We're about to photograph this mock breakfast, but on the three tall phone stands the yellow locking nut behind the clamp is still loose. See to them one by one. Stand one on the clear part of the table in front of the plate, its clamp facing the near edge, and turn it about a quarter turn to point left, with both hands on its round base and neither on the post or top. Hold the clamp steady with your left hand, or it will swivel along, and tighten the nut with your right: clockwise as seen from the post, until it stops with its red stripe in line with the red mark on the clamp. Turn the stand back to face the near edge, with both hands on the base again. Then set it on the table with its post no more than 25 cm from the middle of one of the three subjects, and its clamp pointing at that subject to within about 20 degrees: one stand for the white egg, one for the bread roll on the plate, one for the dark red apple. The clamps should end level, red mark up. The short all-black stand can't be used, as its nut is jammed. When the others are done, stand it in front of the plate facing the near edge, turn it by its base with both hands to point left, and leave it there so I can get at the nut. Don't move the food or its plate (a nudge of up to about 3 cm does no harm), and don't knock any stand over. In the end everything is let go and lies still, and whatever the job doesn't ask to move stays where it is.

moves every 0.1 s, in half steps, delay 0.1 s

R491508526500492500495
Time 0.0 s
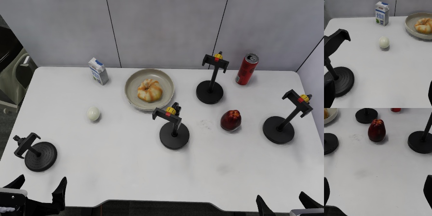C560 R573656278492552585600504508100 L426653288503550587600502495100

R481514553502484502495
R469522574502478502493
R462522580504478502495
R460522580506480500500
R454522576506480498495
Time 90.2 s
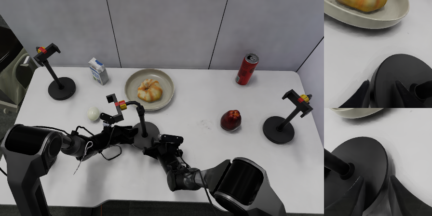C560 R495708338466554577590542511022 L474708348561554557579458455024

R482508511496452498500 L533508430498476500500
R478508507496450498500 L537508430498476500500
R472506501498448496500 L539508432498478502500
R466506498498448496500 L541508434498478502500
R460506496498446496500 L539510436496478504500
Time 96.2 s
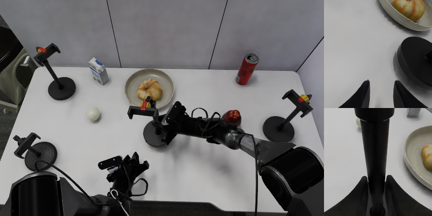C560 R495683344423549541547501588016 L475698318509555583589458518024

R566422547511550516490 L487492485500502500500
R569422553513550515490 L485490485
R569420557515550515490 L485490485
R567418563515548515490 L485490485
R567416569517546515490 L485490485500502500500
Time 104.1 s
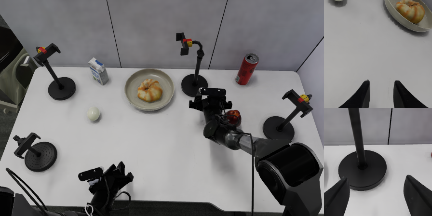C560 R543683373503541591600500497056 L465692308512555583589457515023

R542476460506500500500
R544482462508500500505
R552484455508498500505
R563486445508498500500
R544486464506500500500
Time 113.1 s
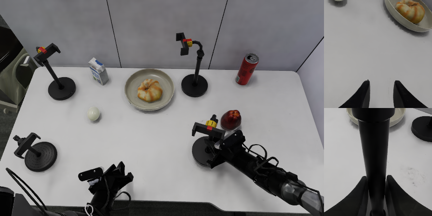C560 R536681327446550568579500562015 L465692308512555583589457515023

R417440530515484513490
R405440533515482513490
R425438528515486515490
R423438526515488517490
R415440526515486517490
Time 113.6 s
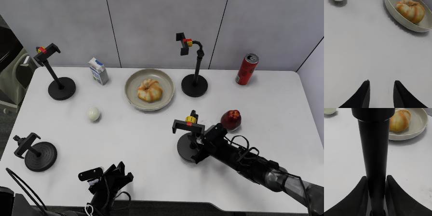C560 R523681330440550563572500569015 L465692308512555583589457515023

R401440531513486515490
R423436524515488517490
R421436524515488517490
R413438524515488517490
R399438527513486517490
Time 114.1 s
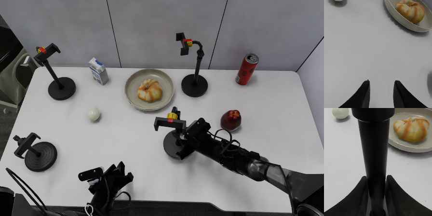C560 R510681333436551558567500574015 L465692308512555583589457515023

R421434520515490519490
R423436520513490519490
R425440520513490519490
R423442522513490519490
R429438517513492519490
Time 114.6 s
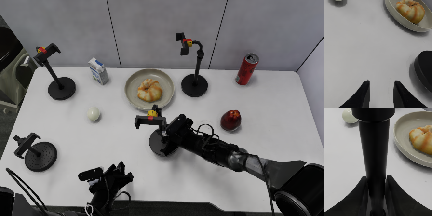C560 R497683336433551553562500578015 L465692308512555583589457515023

R443434515513494519490
R455438514513496519490
R463444514513496519490
R467446514513496519490
R467444514515496521490
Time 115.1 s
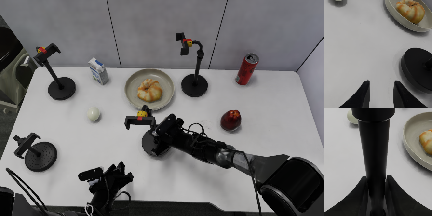C560 R491686337432553552561500579015 L465692308512555583589457515023

R465438514515494521490
R463436512517494523490
R463440512515494521490
R466440510515496521490
R470440509513496519490
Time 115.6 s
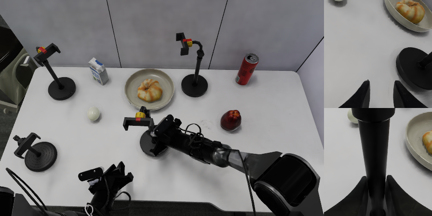C560 R489688338431551551560500580015 L465692308512555583589457515023

R474440507513496519490
R476440507511496518490
R476440507511496518490
R478440507511496518490
R478442507511496518490
R482448507511498516490
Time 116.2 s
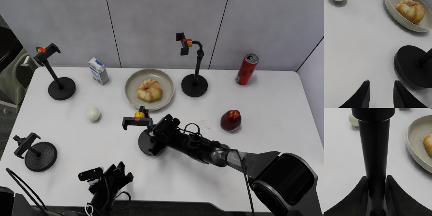C560 R487687338430549552560500580015 L465692308512555583589457515023

R488458505509498512490
R494472502506500506490
R500488502
hold
hold
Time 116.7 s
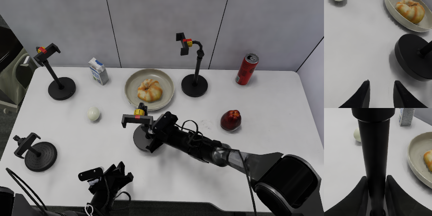C560 R485681339427543553559501581015 L465692308512555583589457515023

hold
hold
hold
hold
R500516500
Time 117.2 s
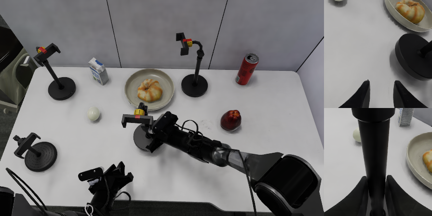C560 R485681339427543553559500581015 L465692308512555583589457515023

R500532500
R500542498
R500550498
R502548496
R500542496
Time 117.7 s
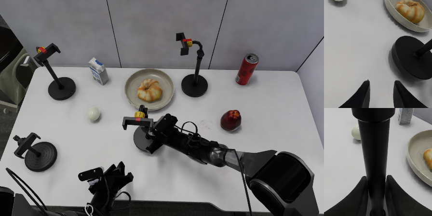C560 R485685339427542554559500581015 L465692308512555583589457515023

R500536498
R500534498
R500526496498498500537
R502520496498498500537
R506524496496500496528
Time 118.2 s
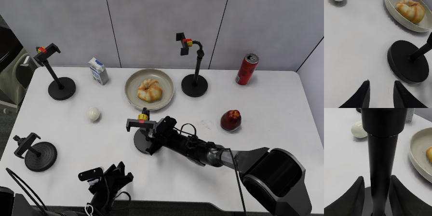C560 R484686340425538554558500581033 L465692308512555583589457515023

R514554489487500487508
R517568487485502483500
R519572489485502483500
R518566489485502483500
R537558476487500487500 L506504506
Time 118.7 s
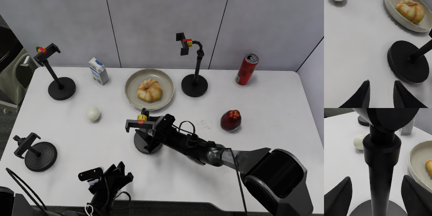C560 R483684340424535554558500581051 L465692308512555583589457515023

R554538463492500490500 L515508513
R570524467486498499500 L525514523
R575508476482498507500 L535516528
R556506507471498511494 L544522532
R535514528465498512494 L546526534
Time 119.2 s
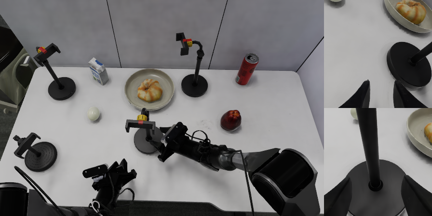C560 R495693335426546549558507581050 L467694312510554583590459516023

R516516543463496512483 L544524532
R506522546464498508486 L539520528
R504524540468498506493 L533518522
R503516524480500501500 L523512515
R505512522484500501489 L519510511
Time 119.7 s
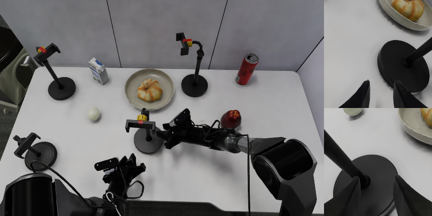C560 R498696342422551537556530577032 L473698317511554583590459515023

R505512522486500501490 L516510509
R507512524486500501495 L516510509
R507512522488500501500 L516508507
R505510520490500500500 L516508507
R503508518490500500500 L514508507
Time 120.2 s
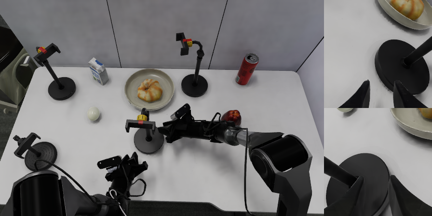C560 R499699345422554532556537574022 L474699319511554583590459515023

R503506518490500502500 L514508507
R501504516492500502500 L514506507
R500500510 L512504505
R500498506 L510504504
R500496504 L510504502
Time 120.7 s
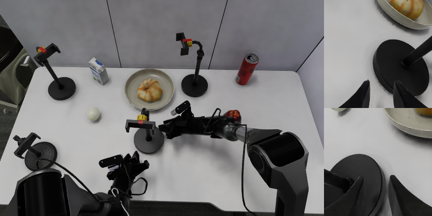C560 R499701348422556530557541571022 L475700320511554583590459515023

R500496504 L510504502
R500496504 L510504502
L508502502
L504502500
hold
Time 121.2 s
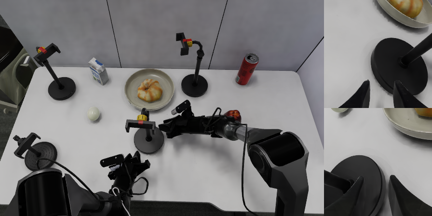C560 R499700348422555529556542571022 L476700320512555583589458515023

hold
hold
R486518507 L507518522500504500500
R473536513500504500500 L514536545
R473534511 L516534541500504500500
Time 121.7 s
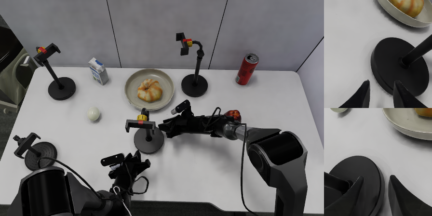C560 R499702349422555529556542571022 L476702322512555583590458515023

R476530501 L517528527
R482528493 L515526517
R481524485 L515524517
R479522479 L515520517
R483518471500506496500 L511510521502506500500
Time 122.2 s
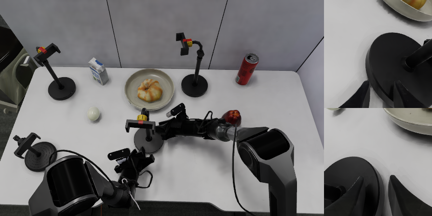C560 R494707349421554530556543571022 L480708328514555582590458514023

R486514467498510496500 L505510522500510502500
R492512460498514496500 L501510524498516502500
R488510451498514496500 L501510524498522502500
R485510443498516498500 L499510520498530504500
R483508435498518498500 L495510516498534504500
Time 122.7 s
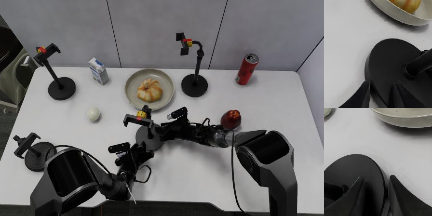C560 R497708349428555543568543560022 L480708333520553582590457506024

R479508429498522500500 L497510516496540504500
R474508425500524498500 L501510514496542504500
R470508425500524498500 L505510512496546504500
R468508425500524498500 L510510510496548504500
R466508428500526498500 L518510505496550504500
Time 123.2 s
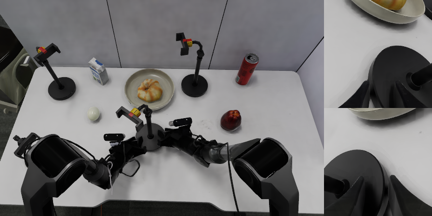C560 R500708345442554561581544538022 L477708339539553575589458484024

R467506430500526496500 L524510505496552504500
R465506432500526496500 L530510505496554504500
R463506432498524496500 L534510502498554504500
R461506436498524494500 L540510498498556504500
R459506442498524494500 L544510494498556504500
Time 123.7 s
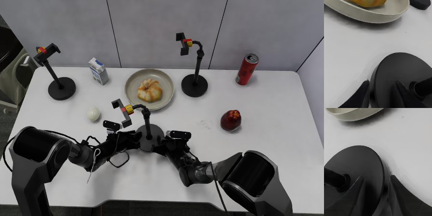C560 R500708338463554576589545512022 L478708344558554561581458460024

R455506448498526496500 L546510490498556504500
R456506452498528496500 L545510486498556504500
R454506458496526498500 L547510480498554502500
R454506462496522498500 L547510476496552502500
R466504464496510498500 L527508479496540500500
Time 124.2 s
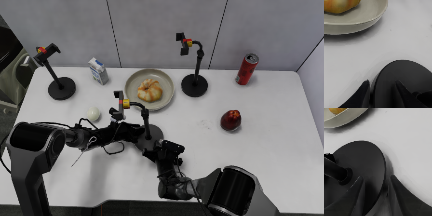C560 R498708333487553584589544486022 L481708349573555542566460437024

R476504465 L509502484496528500500
R492488460496490498500 L487486489496518498500
R508470458496490498500 L470468497496508498500
R515458447496492498500 L460454496
R517454441496494498500 L456440494
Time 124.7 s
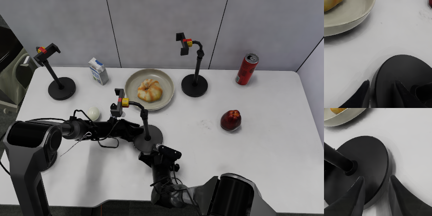C560 R496705328489554584588544483022 L479708348577557529557459429024

R510472455498496498500 L474450495
R507486474 L492470492
R505496486 L504484492
R506498490 L506486492
R508498492 L506488492
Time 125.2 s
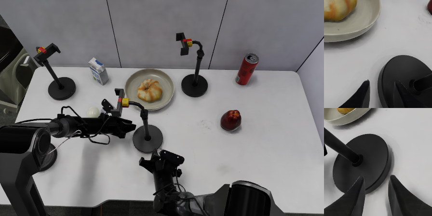C560 R497700322488554583588544484022 L473702349577557530558460429024

R508498494 L508486494
R504498494 L506488496
R502500496 L504492498
L502496498
hold
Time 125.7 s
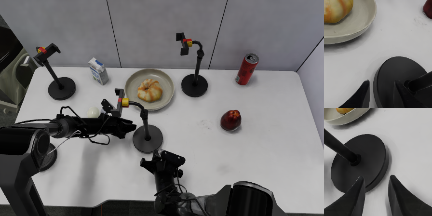C560 R498700321488555583589543485022 L474701348578556529556459428024

hold
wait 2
R498482510508486496500 L506482492496492492505
R497464518518474493500 L509464482491484482505
R491452524526464491506 L511450473489478477508
R491448528528462491506 L511446471487476473505
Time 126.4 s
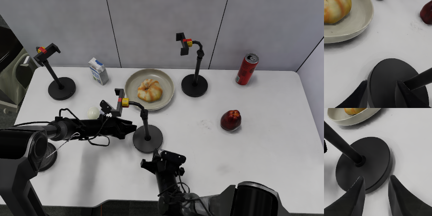C560 R498697322482551584591540495023 L474697346579553532558454433029

R491446528530464491507 L509444472487474473508
R491444526530464491500 L507444472487474473506
R491444526530464491506 L507446472487474473508
R491444526528462491500 L505446472487474473506
R491446524528462491505 L501446472489474473508
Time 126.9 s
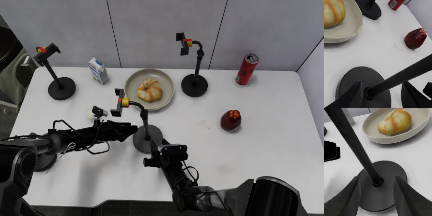C560 R496686327462536585591531528033 L476686339581541542559438448042

R491446520528462491500 L499446472489474473506
R491448516528462491506 L497448474489474471508
R491448516528462491500 L495450474489474471506
R493450516527464489505 L491450474489474471508
R493450514527464489500 L489450473489474471506
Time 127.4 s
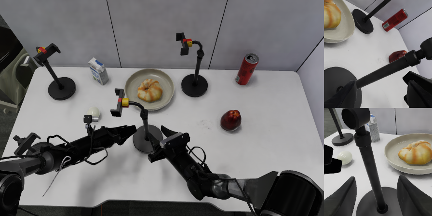C560 R494675332442523578581515556042 L475675333579529555553423464055

R493452512527464489506 L487452475489476471508
R490454510527464487505 L487452475489476471506
R488452511527464487500 L485454477491476470505
R489448513529464487500 L481456479491476470500
R489448513529464487500 L477462483489476471500
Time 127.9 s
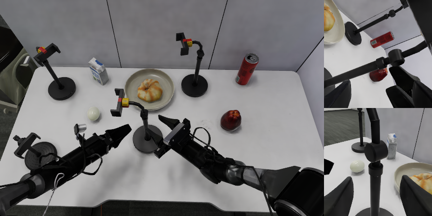C560 R493665333424514564564495577048 L473663327573516566540411478065

R491450512529464487500 L475464485487476471500
R491452512527466487500 L473466487487476471500
R491452512527466487500 L471468489487478471500
R489452513529466487500 L472468491487478471500
R488454511529466487500 L472468495487478471500
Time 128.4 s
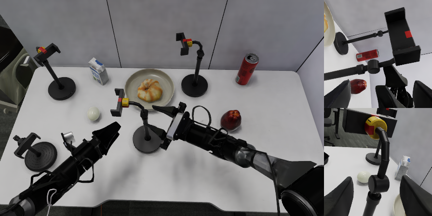C560 R490655335411510544540472587048 L468654323564505577521403488066

R486458511527466485500 L474468501486480469500
R484464511525466485500 L474470509486480469500
R488476511519474487500 L487480517489486479500
R494486510512482489500 L499490522491492488500
R498494510506490492500 L507494524496496496500
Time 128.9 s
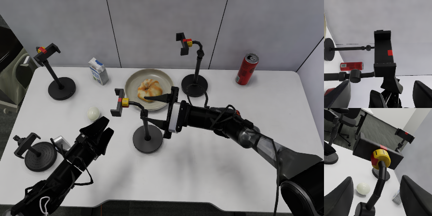C560 R486646335404511524516451586048 L464647324554498584502400496066

R501496512504492494500 L511496523
R501498514504494496500 L511500523498498500500
R501496516504494496500 L511498523
R501496516504494496500 L511496523500498500500
R503498516 L509496518
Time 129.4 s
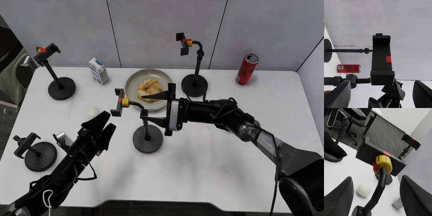C560 R486644335402514517507446584048 L465646327553499585499400499066

R503500514 L507494512
R505502514 L506496510
R503502516 L506498508
R503502516 L504498508
R503502512 L504496508
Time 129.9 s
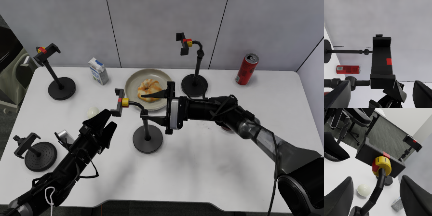C560 R486644335402515515505445583048 L465646328552498585498400499066

R502502508 L504498506
R502500506 L502498504
hold
hold
hold
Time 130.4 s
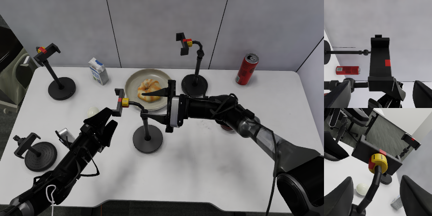C560 R486644337402515516506446584048 L466646329552498585499400498066

hold
R478504505 L506500508
R458506508 L513500517
R464506508 L513500513
R460504504 L511498514500498498494
R460502506 L509498514500496498494
R460500506 L507498514
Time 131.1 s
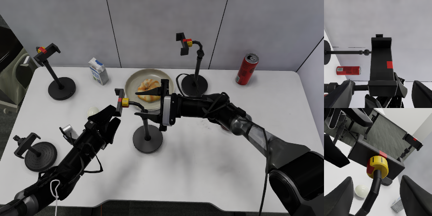C560 R480646338403516516505445584048 L468646332552499585500400499062

R470500503 L504498510
R476500503 L504498508
R478500503 L504498508
R476500503 L504496508
R476500503 L504496508
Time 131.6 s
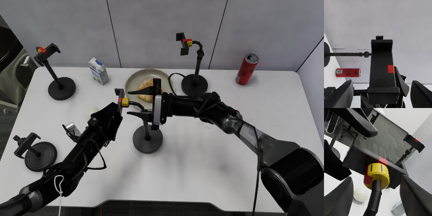C560 R475646339403516516505445584048 L469646334551499586500400499061

R482498501 L504498506
R490498498 L500498498500500498490
R496496498 L496500490500500498490
R496496498 L496498490500500498495
R496496498500504500490 L496498492500500498468
